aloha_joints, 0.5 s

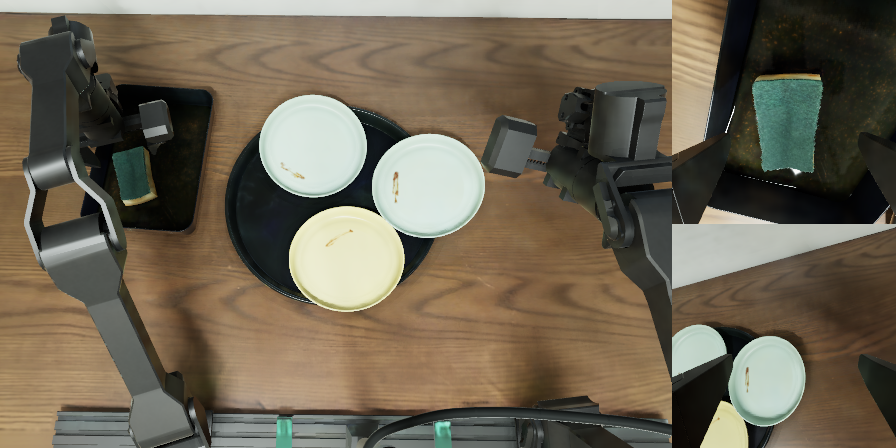R joints 7 73 72 -45 0 18, 350 -209 277, 69 9 -71, -10 -97 -22, 86. L joints 18 134 117 -76 -1 2, 422 390 76, -4 0 -100, 28 -96 -1, 86. Camera 22 42 900, 33 0 -94, 1 -100 0
[0.311, 2.334, 2.045, -1.319, -0.010, 0.029, 1.00, 0.121, 1.266, 1.253, -0.787, -0.002, 0.320, 1.00]

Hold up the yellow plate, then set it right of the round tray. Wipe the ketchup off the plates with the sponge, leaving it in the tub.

[0.311, 2.334, 2.045, -1.319, -0.010, 0.029, 1.00, 0.343, 1.331, 1.176, -0.795, 0.017, 0.794, 1.00]
